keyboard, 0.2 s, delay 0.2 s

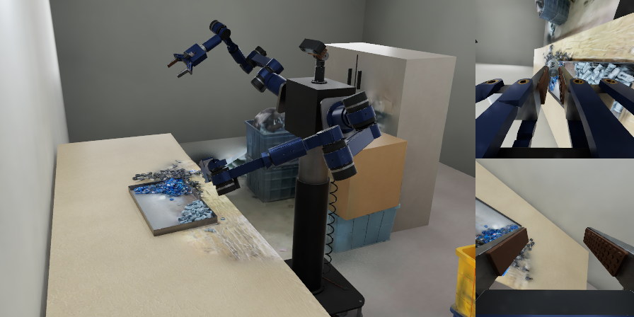R -317 332 2152, -77 51 -37, -62 -49 61, 75. L -128 634 1572, -19 44 88, 31 88 -37, 13. Camera 843, 0 34 94, 100 0 0

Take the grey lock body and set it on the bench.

R> a1 f20 s75 i1 q7 l2 L> x13
